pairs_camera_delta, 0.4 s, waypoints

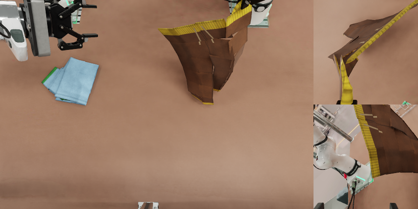R -168 -226 619, 84 -19 51, -8 88 46, 71. L 216 -255 569, 14 29 95, -49 -81 32, 12. Camera 1040, 0 -32 -95

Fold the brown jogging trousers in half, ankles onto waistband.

R: position x=+0 y=+12 z=+2 rotation rx=+0.2 ry=-1.1 rz=+0.0 grip=-1 | L: position x=-3 y=-14 z=-3 rotation rx=+1.0 ry=-2.5 rz=-3.6 grip=-12
